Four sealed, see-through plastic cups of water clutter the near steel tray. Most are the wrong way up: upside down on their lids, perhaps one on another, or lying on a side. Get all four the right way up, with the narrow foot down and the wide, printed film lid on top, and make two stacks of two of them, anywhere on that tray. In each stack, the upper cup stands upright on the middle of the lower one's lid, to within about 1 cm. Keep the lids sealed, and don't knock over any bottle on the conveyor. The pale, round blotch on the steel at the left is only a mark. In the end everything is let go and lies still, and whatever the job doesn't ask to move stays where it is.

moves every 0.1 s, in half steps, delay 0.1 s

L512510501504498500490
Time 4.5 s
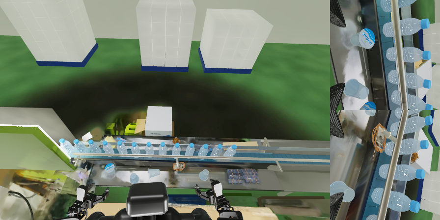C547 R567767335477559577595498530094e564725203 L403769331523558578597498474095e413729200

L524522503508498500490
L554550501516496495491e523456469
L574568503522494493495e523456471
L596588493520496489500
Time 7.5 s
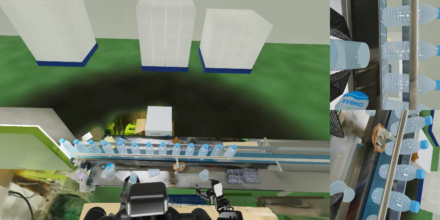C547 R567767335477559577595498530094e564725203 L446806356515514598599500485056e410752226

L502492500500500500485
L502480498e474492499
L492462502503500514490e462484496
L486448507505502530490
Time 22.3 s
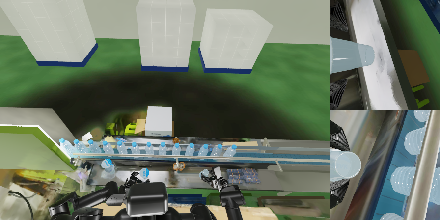C547 R585805360474571565593501536053e591737237 L466806353534572561411503546084e371734280

R472454499503506516490 L494492462461476480508
R448440498505512528490 L507488478447468472508
R411448490506522552490 L514478503444462469506
R383458485507530570490 L514480507442460467500
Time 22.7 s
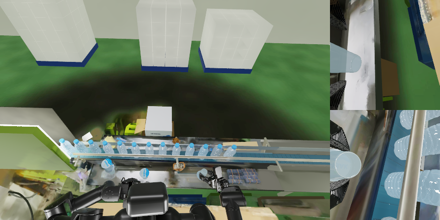C547 R575796359465565568594520529053e583741233 L467804345538584539408533520091e370733280

R369472476508534578490 L516480509442460465500
R366476470508536580490 L516482507440460467500
R366488460506536582490 L516482505438460467500e522524505
R364494456504536582490e386476423 L520480503438460467500e522526499
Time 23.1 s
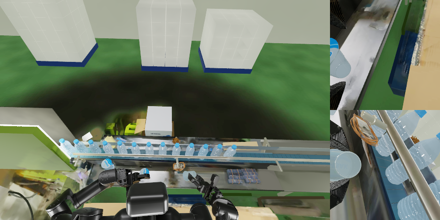C547 R548792353454538580573567510053e560747223 L472799345553584513420554474092e373735283

R364486464504536582490e446450422 L522480495438460467500
R364488462500532578490 L525478489438460467500
R367470478499526574490 L527474485436460467500
R376450496501526572490e481484481 L529472483436462465500
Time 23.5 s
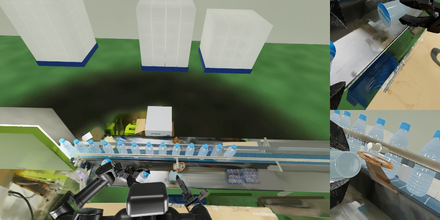C547 R522786349462511592527596500053e547742213 L478793343572569495448548429092e376739281

R410454504502520552490e492494494 L529472483438462465500
R430472499500510534490 L529474481436460467500
R470484501501506516490 L529472479436462467500e518528451
R490492500500502506490e526504505 L531468477438462465500e519530443
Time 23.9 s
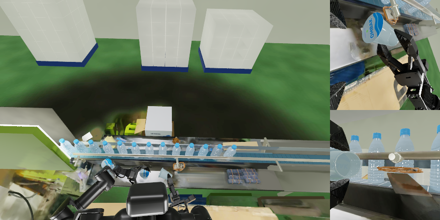C547 R508780349470501595501600499053e546741211 L484786340589545492482518403092e378743274

R504496502e546504508 L533468478436460463500
R496494500 L531470477436462465500
R496494502 L529474481436464465500
R500494502e537504512 L527476485436462463500
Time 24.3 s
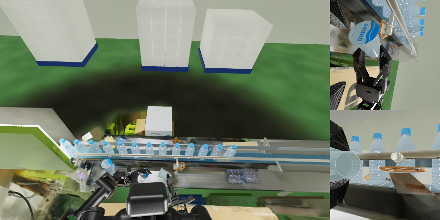C547 R508780349470501595501600499053e551741213 L490779337598518504509473404092e382748262

R502494502e547504516 L520488493436462463500
R494496500 L512498497436462465500
R498496502 L506506506436462465500
R502496502e533504514 L506508508434462463500e568522419
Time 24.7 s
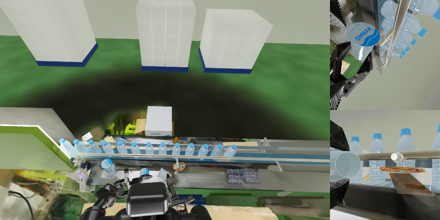C547 R508780349470501595500600499053e556742214 L493777338596499528520430432092e390752248

R502494502e543504518 L506512510434460465500e578518416
R494494500 L505508512436460465500
R496494500 L504506508440462465500
R500494502 L504508508440464467500
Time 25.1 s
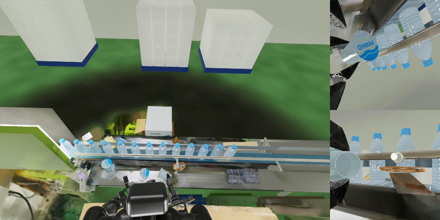C547 R508780349470501595501600499053e561742217 L494778341583496556512404476092e404754234

R502494502e527504515 L504506504457474474500
R502494502e531504517 L504500500473484483500
R496494502 L500500502488492493500e499494488
R498494502 Le488496499
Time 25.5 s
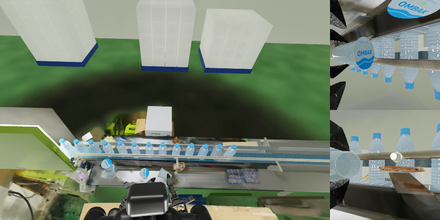C547 R508780349470501595501600499053e564742218 L495779342574500567500400500092e412753226

R502494502
R502494502
R502494502
R502494502
R502494502
R502494502
R500496502
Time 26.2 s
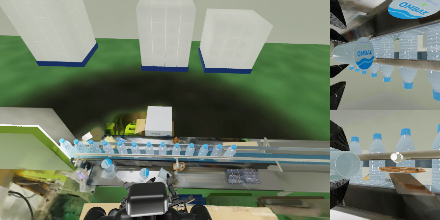C547 R508780349470501596500600499053e564742218 L495779342574500567500400500092e411753226

hold
hold
L512502509
L527504521
L546502538498500498500
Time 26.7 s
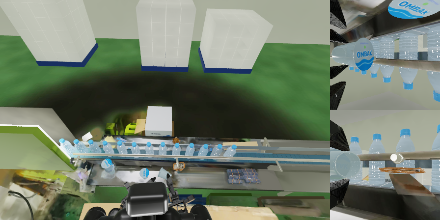C547 R508780349471501596500600499053e565743218 L497780344575500567500400500092e412755229

L556502549e517530557
Re517502511 L544498540e498522552
Re519502511 L531498521
L514500509500500500460
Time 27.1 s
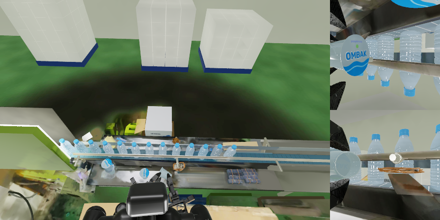C547 R509779350471501596500600499053e566743219 L506780351574500567499400501092e414758236

L506500506500500500460
L502502502500500500460e475500515
L502502500500500500471e469500517
L504502498500502500484
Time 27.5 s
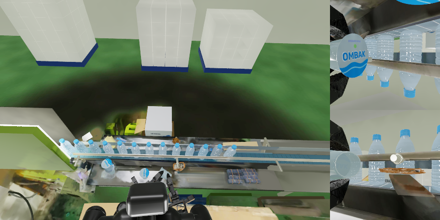C547 R508779350471501596500600499053e567743220 L506780352574500567499400501061e413759238

L504502498500502500484
R500500498500500500526e510500508 L502502498500500500484
R500500498500500500526e512500507
R503500480500498500523 Le482498511
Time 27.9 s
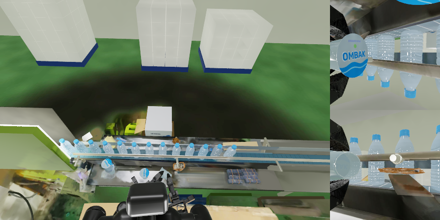C547 R508779349471500596500600500068e568742219 L506780352574500567499400501061e410759240

R510504463500500500510 Le479498513
R523510429 L496494500508504510490
R532510404 L486492503517506517490
R528516413 L462488510532508535490
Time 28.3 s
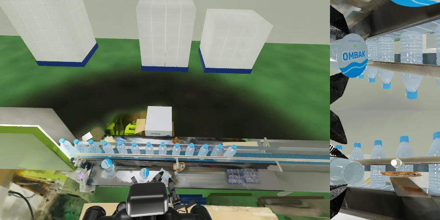C547 R512777338471498596499600502078e571736215 L505781352575502566506400496061e404757242

R521516435 L445486515540512550490
R512510467e499474478 L427482519547512558490
R507510488e493488486 L421478520551514560490
R504504498 L413480520551514560490
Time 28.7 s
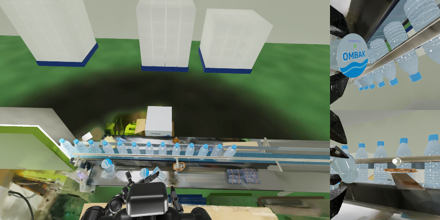C547 R514779330470499596499600500078e573730210 L491781354578513561542417464061e390752247

R502504498 L407480522551514560490e423446518
R502504498 L417480520551514560490e433448513
R502506498 L431484515549514560490
R502506498 L454488508547514558490
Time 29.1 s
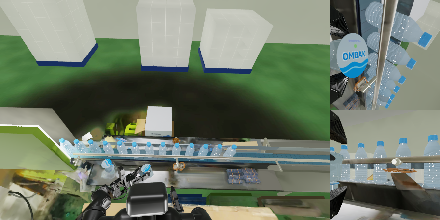C547 R514779330471499596499600501078e573729210 L474779358576527560565461435061e376742251

R502506498 L470488505545512554490
R502506498 L488488501532510539490
R502506498 L496488500521508525490
R502506498 L500492500511504512490
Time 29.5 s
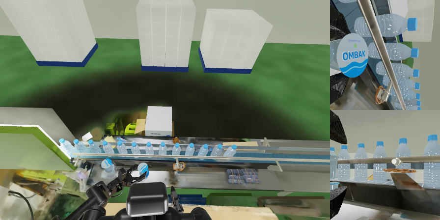C547 R514779330471500596500600500078e573729210 L469778359570535562567498425061e370735254

L502492502e504504496
L502494502e506508494
L504494502
L504494500
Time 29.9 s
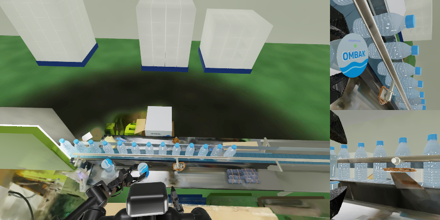C547 R515779330471500596500600500078e573729210 L469778359570535562566500425061e369735254

L504494500
L502494500
L502494500
L502494500
L502494500
L502494500
L502494502
L502496502
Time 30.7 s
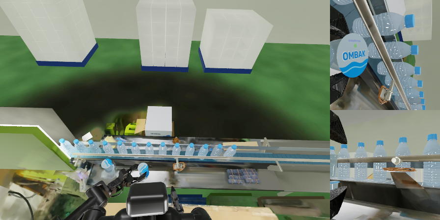C547 R515779330471500596500600500078e573729210 L469778359570535562566500425061e370735254

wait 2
L502504502
L502510502
L500520502
L500526502
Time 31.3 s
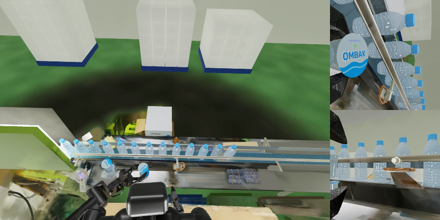C547 R515779330471500596500600500078e573729210 L470779359570534562566500425061e370736254

L500520500
L500512500
L500504502
L500504500
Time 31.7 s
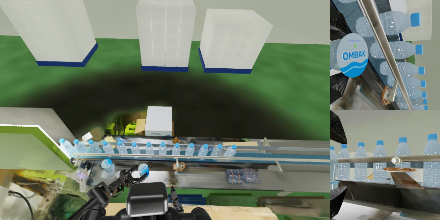C547 R515779330471500596500600500078e573729210 L470782359570534562566500425061e371737253

L500502502500500498527
L500502500500500498527
L498504500500500500523
L498508500498500502511
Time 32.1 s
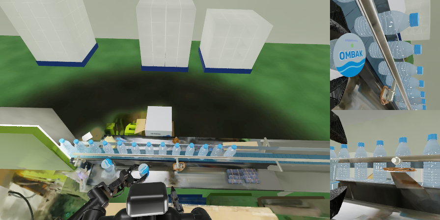C547 R515779330471500596500600500078e573729210 L470781359571533562566500425084e371737253

L485510489
L473508477
L448508454
L431510437
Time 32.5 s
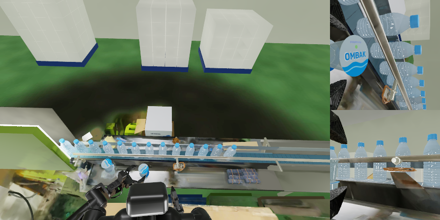C547 R515779330471500596500600500078e573729210 L465780356571532563566500425087e368732250

L437516441e466430462
L454518452e481450471
L475512473
L489512486
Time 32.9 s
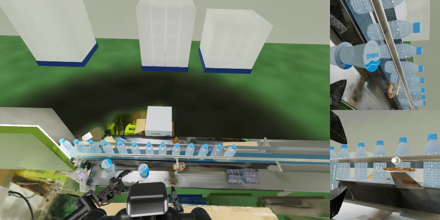C547 R515779330471500596500600500078e573729210 L456781347571533562566500425087e363722245

L496508496
L498506498
L498506498
L498506498
L498506498
L498506498
L498506498
L498504498
L498504500
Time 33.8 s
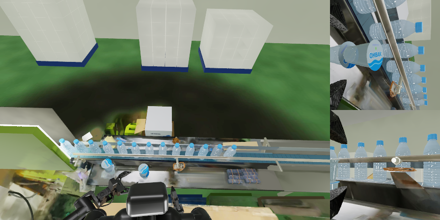C547 R515779330471500596500600500078e573729210 L456782346571534562566500425087e362721245

hold
hold
hold
hold
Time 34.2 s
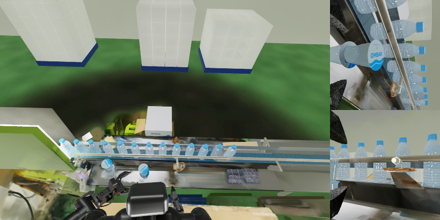C547 R515779330471500596500600500078e573729210 L455782346571534562566500425087e362721245

hold
hold
hold
hold
